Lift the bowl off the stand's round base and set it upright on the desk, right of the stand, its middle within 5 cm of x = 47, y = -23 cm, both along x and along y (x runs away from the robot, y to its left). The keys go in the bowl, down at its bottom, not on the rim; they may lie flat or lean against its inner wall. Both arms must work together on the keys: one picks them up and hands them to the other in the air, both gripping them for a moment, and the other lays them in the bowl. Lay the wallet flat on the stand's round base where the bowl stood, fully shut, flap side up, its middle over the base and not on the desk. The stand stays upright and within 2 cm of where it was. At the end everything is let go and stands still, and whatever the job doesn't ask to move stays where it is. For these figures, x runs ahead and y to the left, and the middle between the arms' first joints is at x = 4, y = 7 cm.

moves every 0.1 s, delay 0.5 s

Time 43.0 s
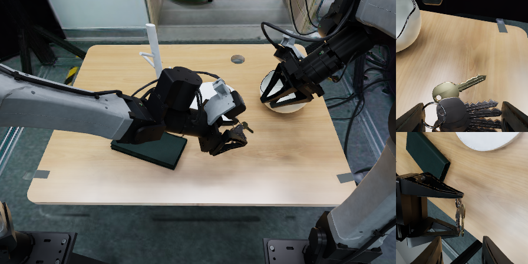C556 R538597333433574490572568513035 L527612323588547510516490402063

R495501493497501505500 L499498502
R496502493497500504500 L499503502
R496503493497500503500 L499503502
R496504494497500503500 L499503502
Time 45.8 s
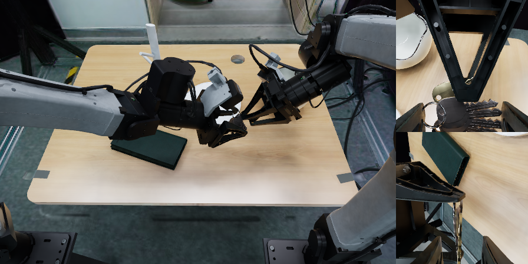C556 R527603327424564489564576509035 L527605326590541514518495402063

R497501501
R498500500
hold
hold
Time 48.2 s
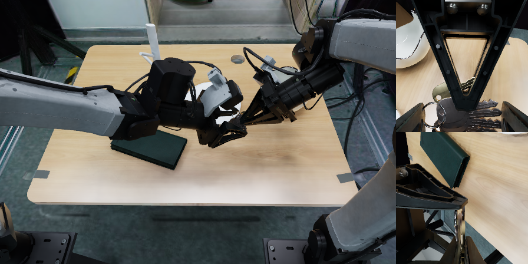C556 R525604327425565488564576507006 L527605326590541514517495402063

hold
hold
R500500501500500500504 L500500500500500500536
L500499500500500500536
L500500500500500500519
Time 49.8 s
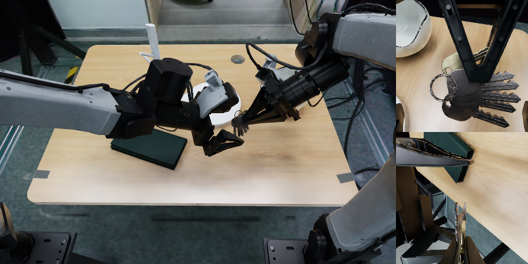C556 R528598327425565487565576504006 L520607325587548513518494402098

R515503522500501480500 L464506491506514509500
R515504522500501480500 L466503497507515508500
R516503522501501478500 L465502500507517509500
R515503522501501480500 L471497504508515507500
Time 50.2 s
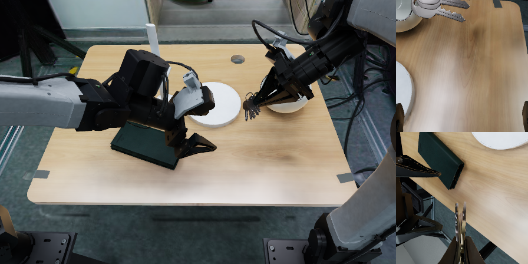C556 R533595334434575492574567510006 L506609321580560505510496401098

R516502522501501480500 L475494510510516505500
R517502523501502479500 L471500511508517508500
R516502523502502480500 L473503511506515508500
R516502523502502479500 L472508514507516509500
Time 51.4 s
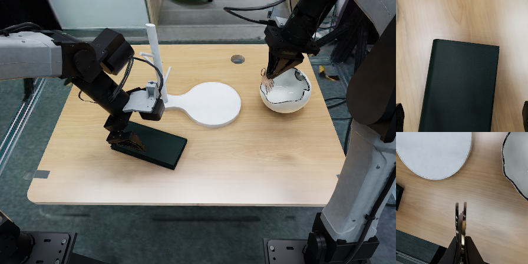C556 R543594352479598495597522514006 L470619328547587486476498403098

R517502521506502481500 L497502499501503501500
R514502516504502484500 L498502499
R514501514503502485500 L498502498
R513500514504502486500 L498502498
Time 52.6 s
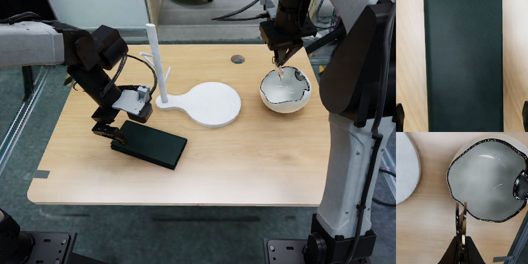C556 R551595363512599503598488515006 L462621333536592486464501407098

R505500506502502494500 L499501499
R505500505502502494500
R504500505501502495500
R503500503501501497500
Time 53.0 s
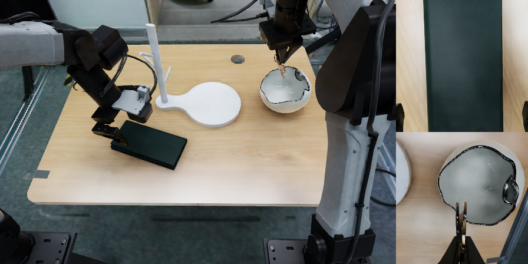C556 R552595364516599505597483515006 L462621333536592486464501407098

R502500502
hold
hold
hold
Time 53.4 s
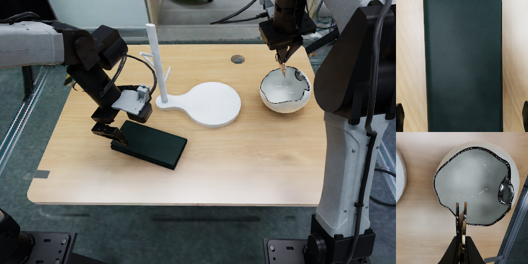C556 R553595365520598506597479513006 L462621333536592486464500407098

hold
R501511501497501500500
R503522502494501500500
R506536503493501500500
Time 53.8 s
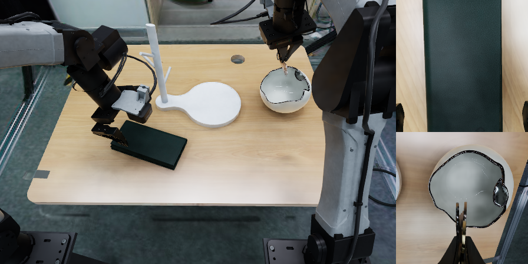C556 R553595366522597506597477513006 L461621333536592486464500407098

R509545503494501500500
R508537499495501500500
R512535495495501500500 L504511496
R512533497 L507520493499499501500
R513532495 L509524492
R510519495 L509517494
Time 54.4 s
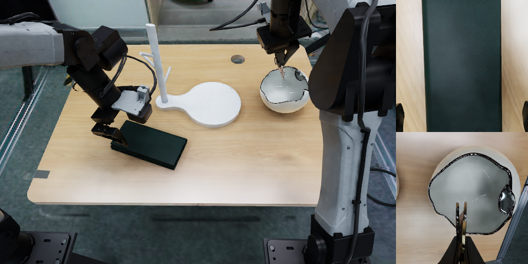C556 R553603368522597503597477513006 L461621333536592486464500407098

R509514495 L509515495
R509512497 L509513498
R509513496 L509514498
R509510496 L508513497
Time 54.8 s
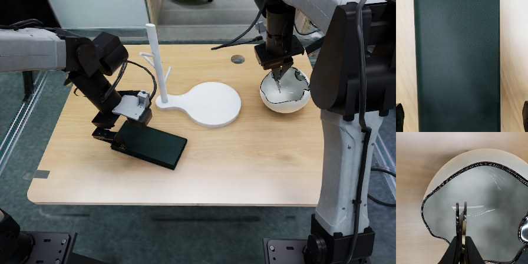C556 R555615368523597500597477513006 L461626331536592485464499407098

R508507497 L507511498
R508507497 L507510499
R508506497 L507510499
R508507497 L507510498
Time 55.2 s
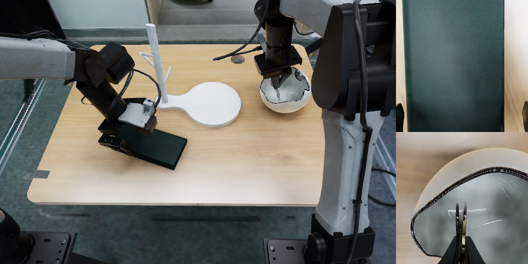C556 R556620367523597499597477513006 L463631330535592485465498407098

R508506496 L507509498
R507504497 L506506498
R507502496 L505505499
R506500497 L505505499
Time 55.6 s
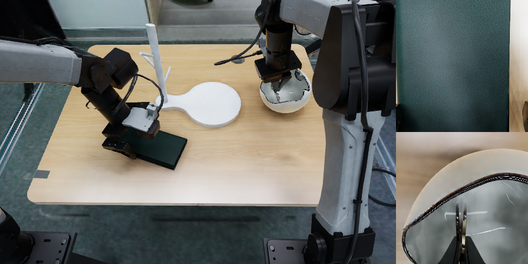C556 R557623367523597499597477513006 L464634330535592485465498406098

R506500497 L505505499
R506500497 L505505499
R506500497 L505504499
R505499498 L504504498
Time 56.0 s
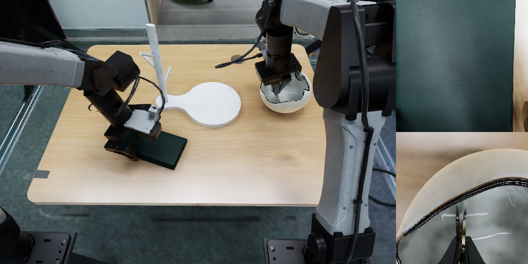C556 R557625367523597499597477513006 L465635330535592485465498406098

R502496499 L503504498
R500495500 L503503498
R499495500 L502503498
R499495501 L500501497
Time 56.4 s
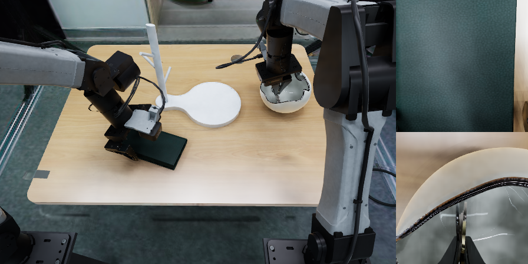C556 R558626367523597498597477513006 L465635330535592486465499406098

R499496501 L499496499
L499496499
L499497499
L499497500
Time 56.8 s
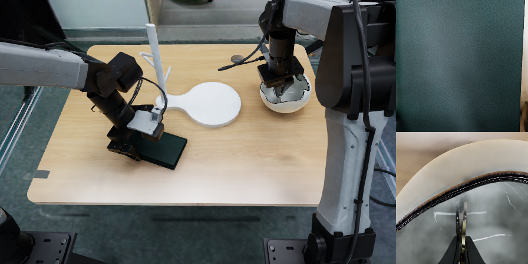C556 R559626366523597498596477514006 L466637329535593485465498406098

L500497500
L500497500
L500497501
L500497501
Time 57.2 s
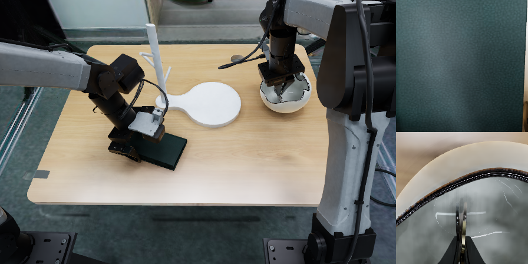C556 R559625366522597499597478513006 L466637329535593485465498406098

L500497501
R500500500500500500521 L500497501501500499494
R500500500500500500521 L500497500501500499494
R500500500500500500512 L500497500501500499488
L500497501501500499488
L501497502501500499488
L501497502501500500488
L501497502501500500494
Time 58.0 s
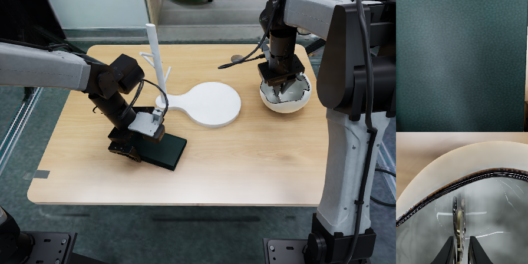C556 R559625366522597499597478513026 L466637329535593485465498406093

L502497503501500499494
R498493500 L501482503501500499494
R497485500 L501468502501500499504
R496481502 L504459506503500498500
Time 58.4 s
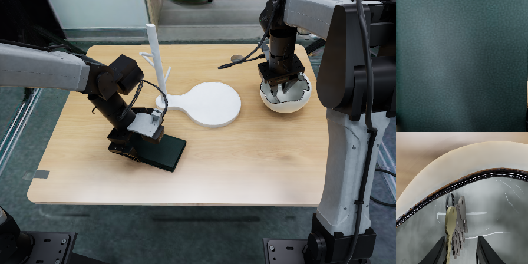C556 R559625366522597499597478513026 L466637329535592485465498406090

R491461506503500500500 L526455512505495497500
R486445506504500500500 L541458509504491497500
R489442507505500500500 L548472500503485498500
R490449505506500501500 L546485492501481500500
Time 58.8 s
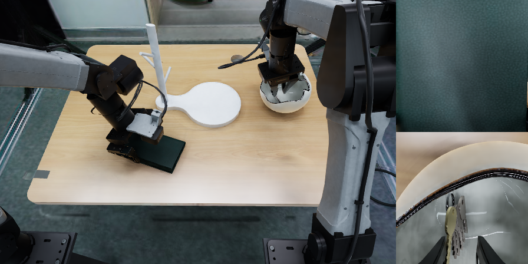C556 R559624365523597497597478514026 L464634326533593481465494407090

R493461502504500500500 L538493491500479501500
R508476495 L534494494501477501500
R520487490 L533495496501476501500
R529494482 L532495496501477502500
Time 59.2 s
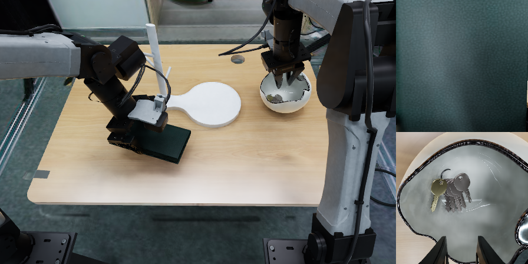C556 R558609365523597497597478514026 L474622326537592486469498405090

R524498487 L533496501501474502500
R512501493 L536495509502471501500
R501505498497498500500 L536497519503469500500
R498507499497498500500 L532502523502468502500
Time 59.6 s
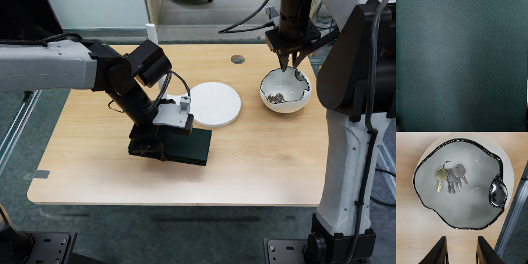C556 R559599363522598500597478512026 L486622321539592492486497401090

R497506500498498500500 L526505529501467503500
R497506499498498500500 L524504534502467502500
R498506499 L520503539502468502500
R499505499 L518504541502469502500
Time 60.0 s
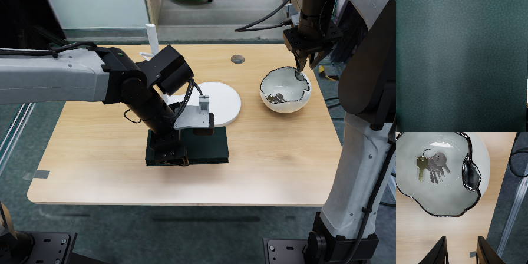C556 R566597360522598501597478511026 L497619319540592501509497400090

R499504500 L515504544502469502500
R499504501 L511505548502469502500
R499503501 L510504550503469502500
R499503501 L507505554503468502500
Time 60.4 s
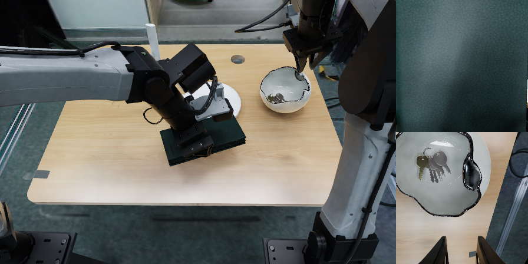C556 R566597360522598500597478512026 L506619326538592511537496407090

R499503501 L506505556504468503500
R499502501 L505505555504468502500
R499503500 L506507555504469502500
R499502500 L504508551504470502500
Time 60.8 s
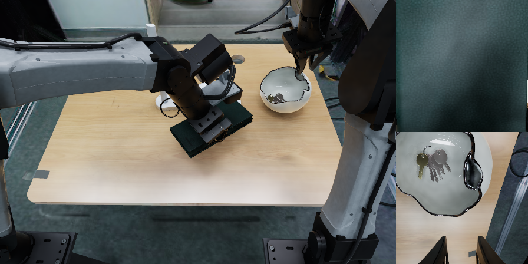C556 R566598360522598500597478513026 L512619336533593518560494421090

R499502500 L502509542504477502500
R499502500 L499517530505483502500
R499502500 L498521522505488502500
L498523518504491503500
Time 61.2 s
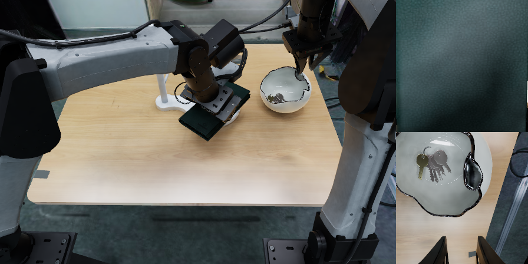C556 R566598360522598500597478513026 L515619350525593526581495441090

L496526516503493504500
L496527516503494504500
L496522516504494503500
L494521515504494504500
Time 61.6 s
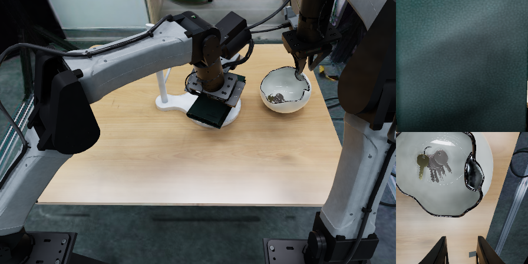C556 R566598360522598500597478513026 L518620358521593531590494456090

L492524513503495505500
L491527512502495506500
L491528511502495507500
L491526511502496506500
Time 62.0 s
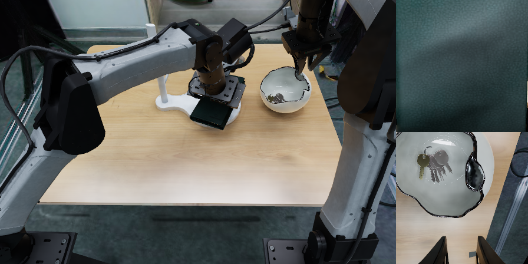C556 R566598360522598500597478513026 L519624360521593531591493459090

L492521511503496506500
L492517511503497505500
L492517510503497505500
L492517510502497505500
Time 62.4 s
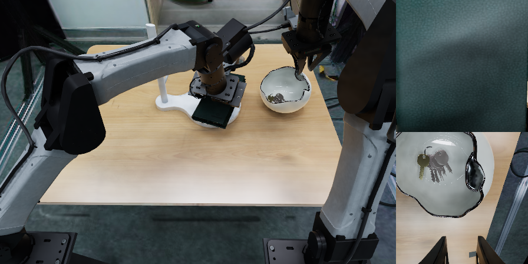C556 R566598360522598500597478513026 L519626361521592532592493461090

L491517509502497506500
L492515508502497505500
L495508506502498503500
L499499504
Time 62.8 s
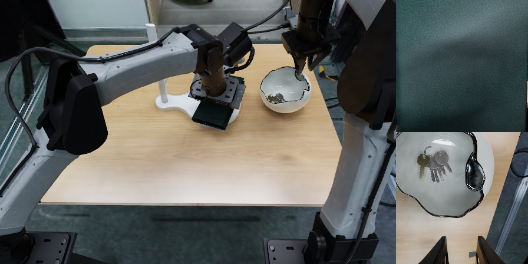C556 R566598360522598500597478513026 L519627361521592533592493462090

L501497502
L502497501
L502497501
L502497501
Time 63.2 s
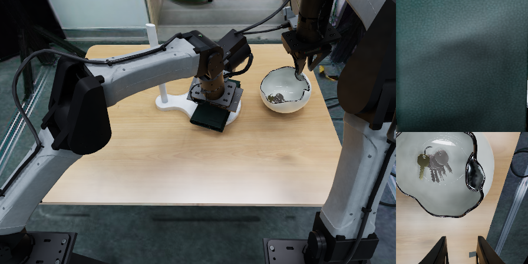C556 R566598360522598500597478513026 L516632363515593534593498464090

L502497501
L502497501
L502497501
L502497500
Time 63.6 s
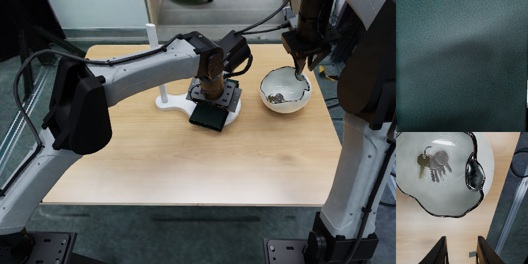C556 R566598360522598500597478513026 L516632364514593535593499464090

L502498500
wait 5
L500504499
L500508499
L499509498
L496510495498500502500
L494510495497500503514
L494510495497500503509
L495510495497500503506
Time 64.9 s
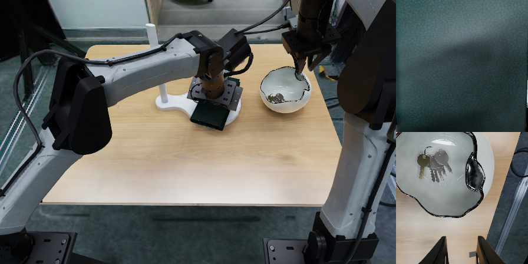C556 R566598360522598500597478513026 L518631365517591537593497464090

L495510495497500503500
L495510495498500502500
L496509496
L495503496
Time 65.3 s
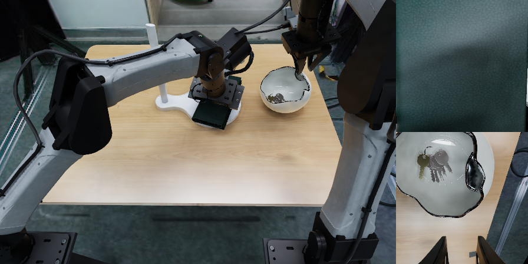C556 R566598360522598500597478513026 L518631365517591537593497464097

L496494496
L495488494
L494484493
L495476491
